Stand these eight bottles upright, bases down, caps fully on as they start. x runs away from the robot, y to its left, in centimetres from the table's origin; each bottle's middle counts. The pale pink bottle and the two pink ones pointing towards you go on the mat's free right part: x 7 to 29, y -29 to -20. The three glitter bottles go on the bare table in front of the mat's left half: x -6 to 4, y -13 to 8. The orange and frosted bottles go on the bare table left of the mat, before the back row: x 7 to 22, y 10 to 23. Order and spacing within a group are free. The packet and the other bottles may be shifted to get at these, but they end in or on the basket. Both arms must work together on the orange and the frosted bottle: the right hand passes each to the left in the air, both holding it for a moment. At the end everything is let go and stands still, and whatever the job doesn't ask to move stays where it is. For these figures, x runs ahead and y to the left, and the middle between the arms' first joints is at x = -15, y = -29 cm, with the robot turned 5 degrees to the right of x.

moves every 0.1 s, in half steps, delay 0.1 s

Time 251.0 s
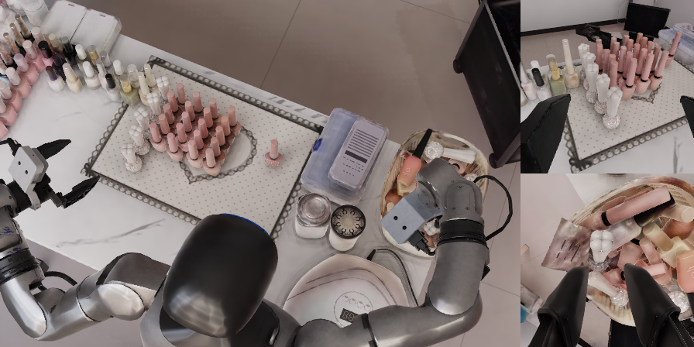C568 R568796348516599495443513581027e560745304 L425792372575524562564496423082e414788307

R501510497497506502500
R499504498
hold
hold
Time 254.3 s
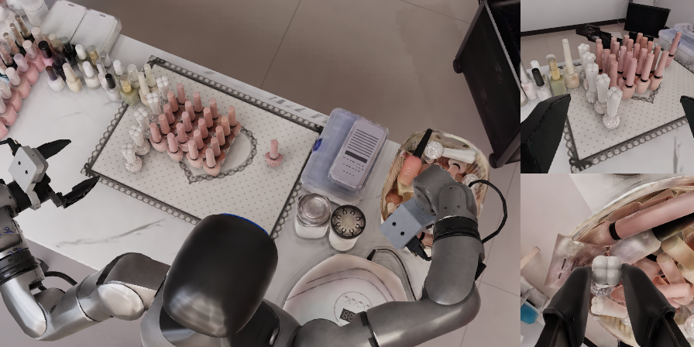C568 R569801347520598493445517582022e560745305 L425792372575524562564496423082e414788307

R484446509511498503490e493470488
R483460507508496502490e493472492
R489480501
R492496498
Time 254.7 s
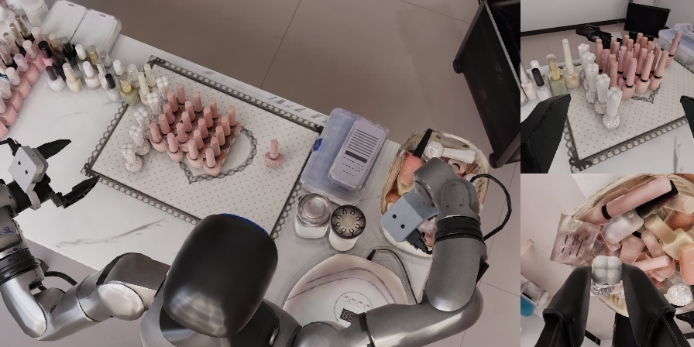C568 R568794348520598498444513582022e559742304 L425792372575524562564496423082e414788307

R491496500
R490494503
R490494503
R493492504
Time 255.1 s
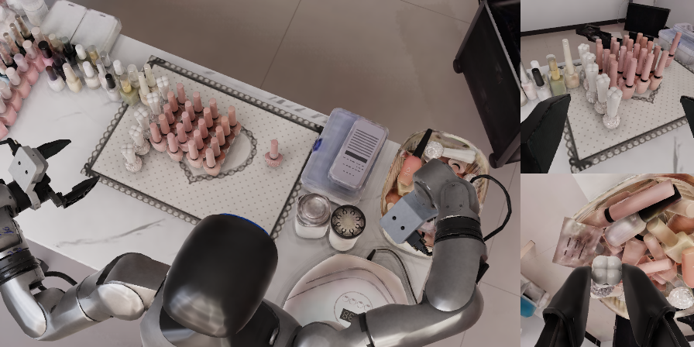C568 R568794348520598497444513582022e559742304 L425792372575524562564496423082e414788307

R495494503
R497496502
hold
hold
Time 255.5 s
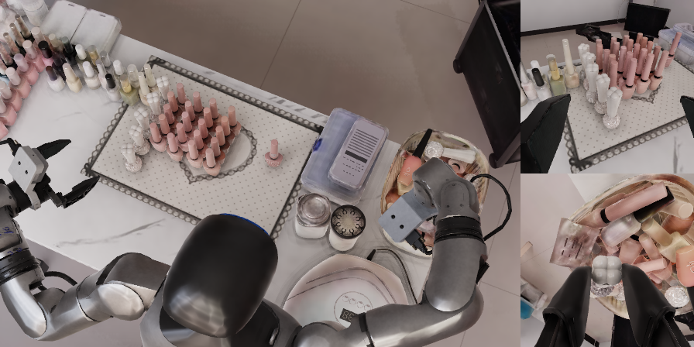C568 R567793349519598498444512582022e559741304 L425792372575524562564496423082e414788307

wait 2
R491498505500498500490
R482496513503494501490
R456492525503486501490
R436488536504480500490
R406486546507476501490
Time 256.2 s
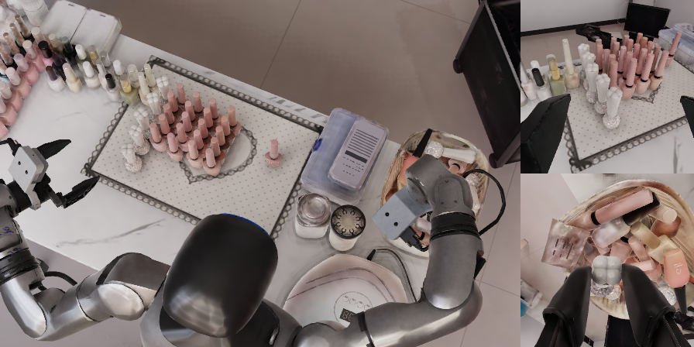C568 R561792352519598501438511578022e557740306 L425792372575524562564496423082e414788307

R392486549511474503490
R378490548511476508490
R371492543509480511490
R367498533507488517490
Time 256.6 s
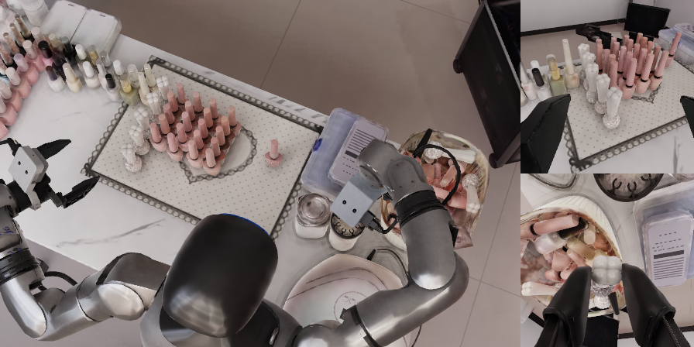C568 R541790360516598508426506567022e552738313 L425792372575524562564496423082e414788307

R366502527507492524490
R366506518504498528490
R364506515503502530490
R367510508499508535490
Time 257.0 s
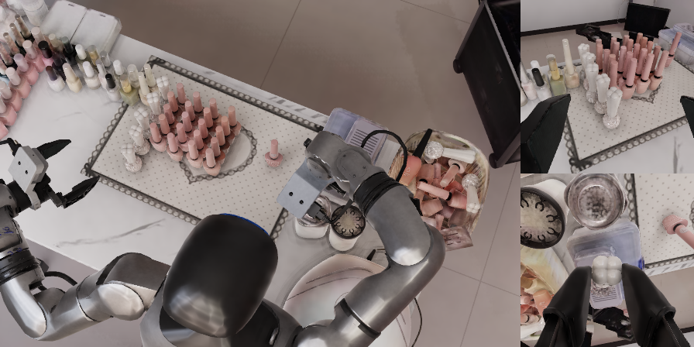C568 R520791363503599510423496564022e546738320 L425792372575524562564496423082e414788307

R372510505497514539490
R376512501493518541490
R375512499490522543490e468538537
R376510496488526544490e467546535
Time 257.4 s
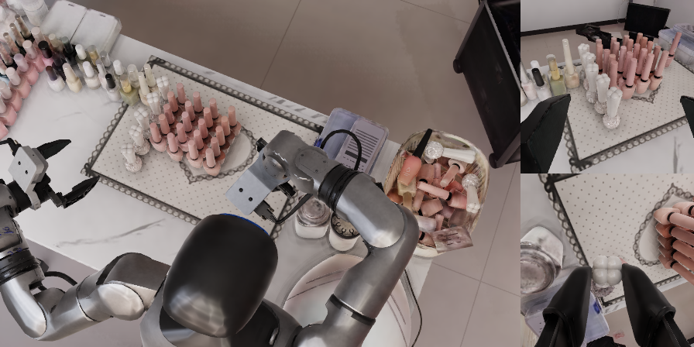C568 R494795363480598506431481570022e537741328 L425792372575524562564496423082e414788307

R378508495484530546490
R382502495483534544490
R382506491479534544490
R386508489474538544490
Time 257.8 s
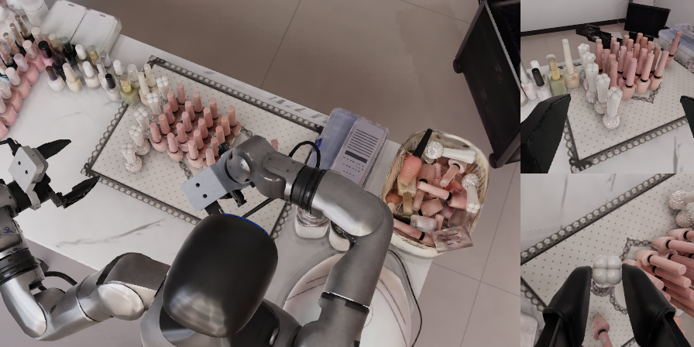C568 R473797361456590501450475583022e530749333 L425792372575524562564496423082e414788307

R387508488473540545490
R393508485471542542490
R394510484468544541490
R409510485470540533490e452566500
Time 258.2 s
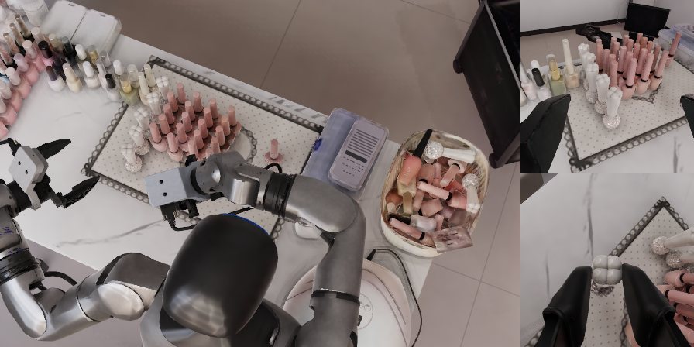C568 R453801357435576499477482596022e521759335 L425792372575524562564496423082e414788307

R424510488474536526490
R444512495480532518490
R456516495485528513490
R473522497488520507490
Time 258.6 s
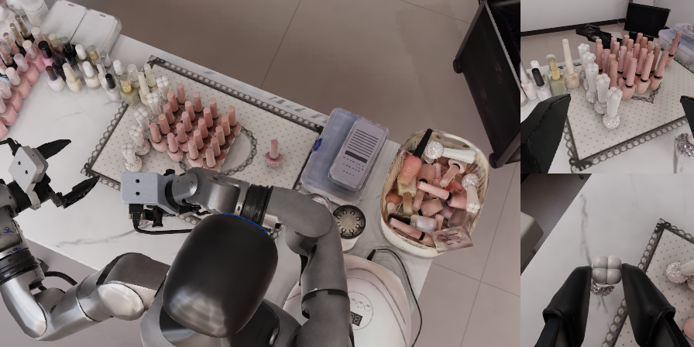C568 R443804355427569502496493600022e514767335 L425792372575524562564496423082e414788307

R481526495492514502490
R490526499497510499490
R494528497499506498490
R497522495
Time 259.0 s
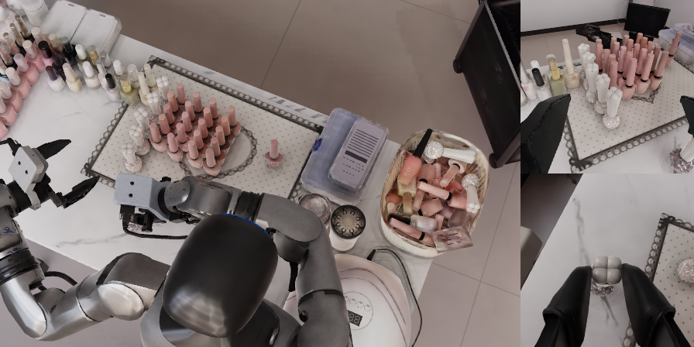C568 R440809355427568506507498600022e511771333 L425792372575524562564496423082e414788307

R498518497
R494512494
R495512498
R494508497
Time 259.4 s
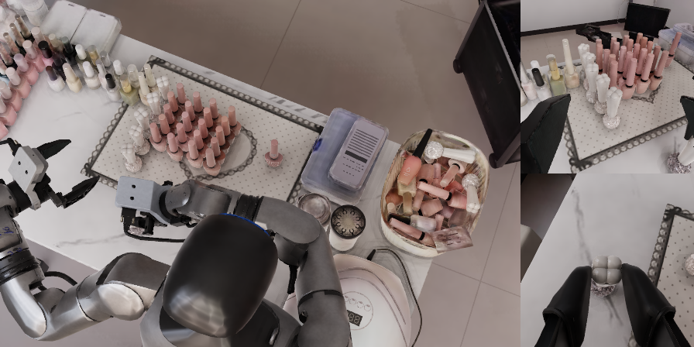C568 R440812355427568506507499600022e511773333 L425792372575524562564496423082e414788307

R498508497
R500506496
R502506495
R502506495
